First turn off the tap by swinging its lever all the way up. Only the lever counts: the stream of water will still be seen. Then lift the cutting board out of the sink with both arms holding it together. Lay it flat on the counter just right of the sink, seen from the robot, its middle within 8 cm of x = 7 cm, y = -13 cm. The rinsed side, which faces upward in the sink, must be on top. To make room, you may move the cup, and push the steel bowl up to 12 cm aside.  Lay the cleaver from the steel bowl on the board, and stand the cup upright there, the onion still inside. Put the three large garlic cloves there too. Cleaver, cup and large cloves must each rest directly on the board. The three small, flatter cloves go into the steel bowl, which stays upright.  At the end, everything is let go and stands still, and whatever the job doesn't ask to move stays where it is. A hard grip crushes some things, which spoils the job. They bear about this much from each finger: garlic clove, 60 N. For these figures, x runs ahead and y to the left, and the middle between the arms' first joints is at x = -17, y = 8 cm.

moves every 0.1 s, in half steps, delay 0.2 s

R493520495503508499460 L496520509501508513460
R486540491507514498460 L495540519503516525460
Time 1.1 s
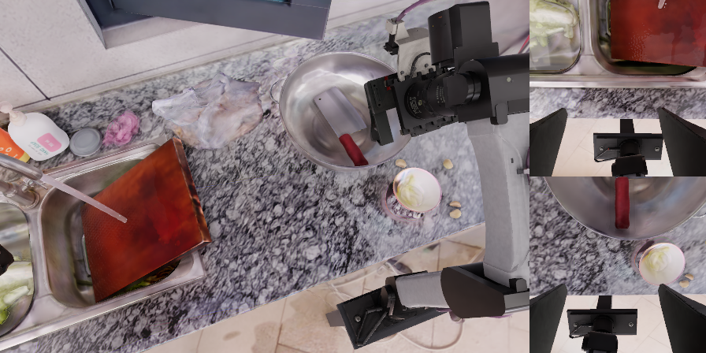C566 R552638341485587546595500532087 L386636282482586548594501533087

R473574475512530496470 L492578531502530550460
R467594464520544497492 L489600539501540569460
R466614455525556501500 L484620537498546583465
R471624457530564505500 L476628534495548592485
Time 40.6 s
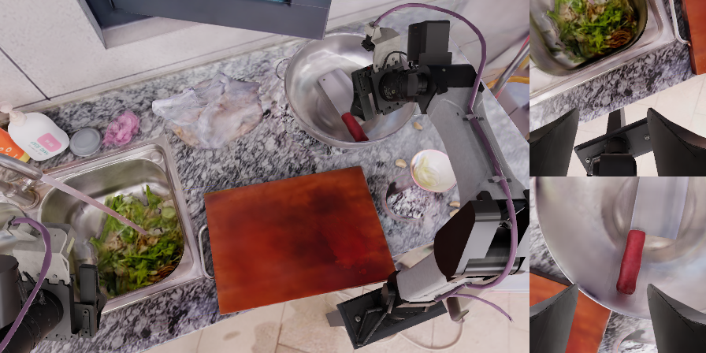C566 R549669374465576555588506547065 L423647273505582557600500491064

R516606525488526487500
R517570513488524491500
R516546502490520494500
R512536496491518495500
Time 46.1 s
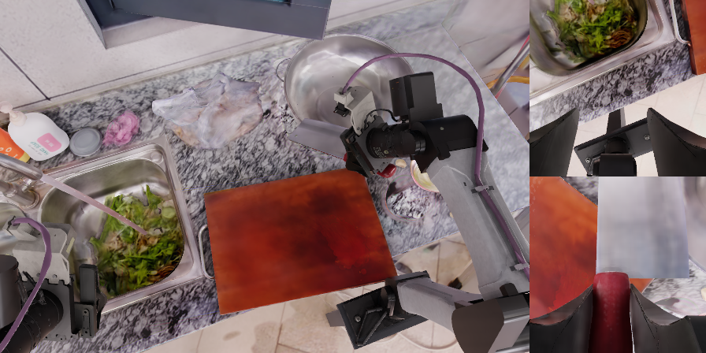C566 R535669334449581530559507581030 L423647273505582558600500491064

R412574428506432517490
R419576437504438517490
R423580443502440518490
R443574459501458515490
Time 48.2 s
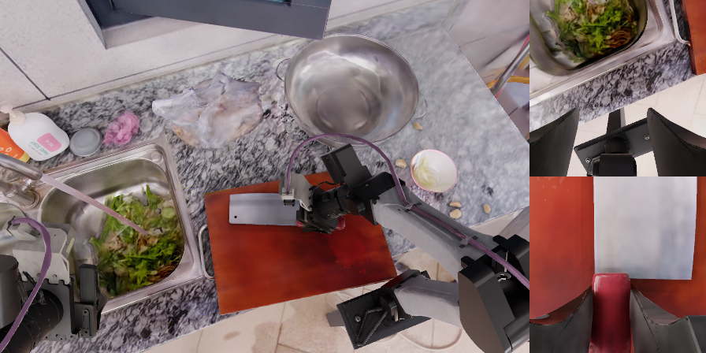C566 R516702315435576497510512599030 L423647273505582558600500491064

R496494505
R498494506
R499494504
R498494506
R498494506
R499494504
R499494504
R499496504
R499496504
R499496504
R499496504
R499496504
R499496504502500501523
R499496504502500501523
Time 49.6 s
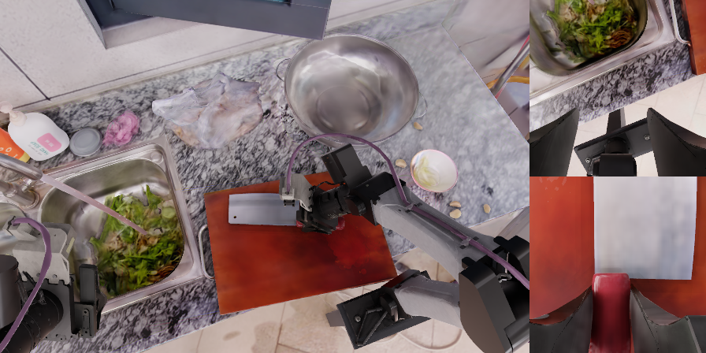C566 R515702315434575497510512599030 L423647273505582558600500491064

R499498504500500500519
R506508500
R511490498498502493500
R516466498498502493500
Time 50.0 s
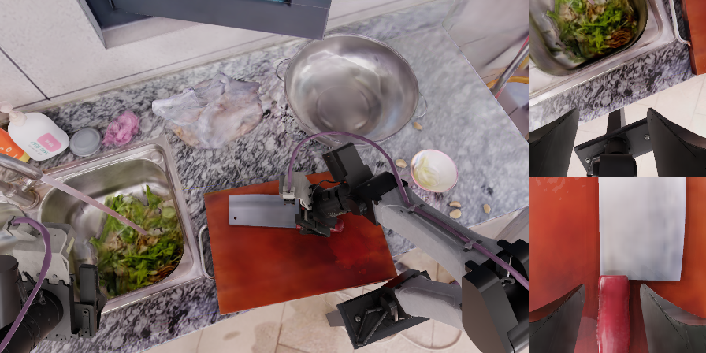C566 R514699315431573498508510599052 L423647273505582558600500491064

R523440507502506494500
R528424517507508494500
R569442537515530482500
R609464552522550470500
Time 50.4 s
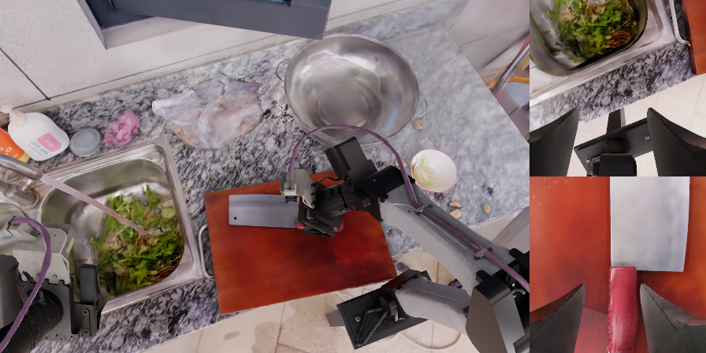C566 R516692314433574496509513599052 L423647273505582558600500491064

R645484562524568460500
R661490566524576454500
R670498565521580450500
R676502561517582449500
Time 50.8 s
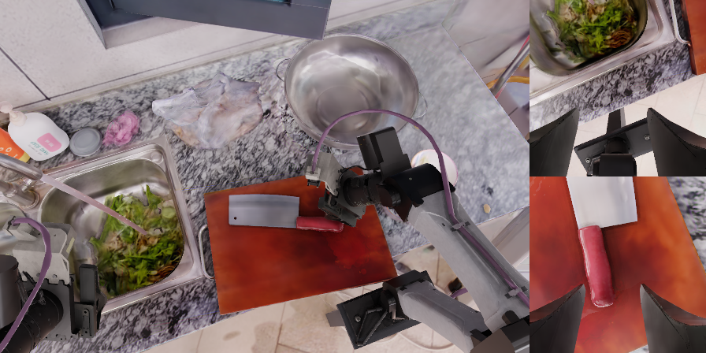C566 R531684322443579520532499595052 L423647273505582558600500491064

R681510558514586447500
R684514557514586447500
R673520547508586450500
R661532532503584452500
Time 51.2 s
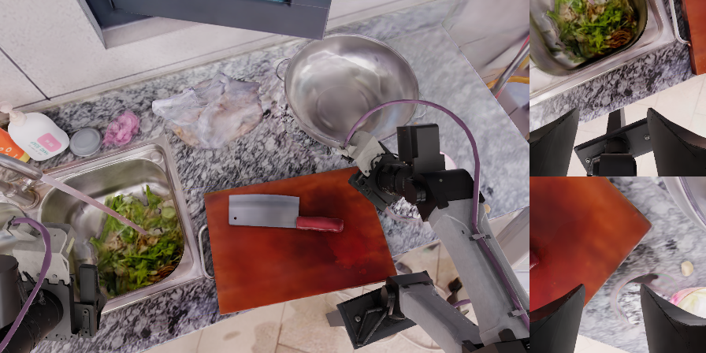C566 R556682333475584549564477573052 L423647273505582558600500491064

R620548510496562466500
R587562490491542477500
R554558478486526486500
R533544474486516491500
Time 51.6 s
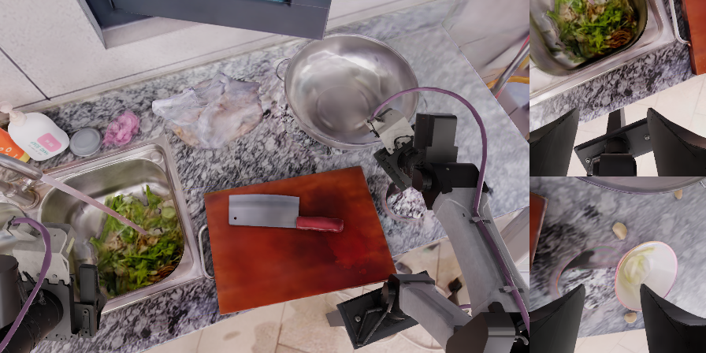C566 R575683343508580560578458546052 L423647273505582558600500491064

R522532476490512494500
R519530477490512494500
R519528479490512494500
R519528479491512495500
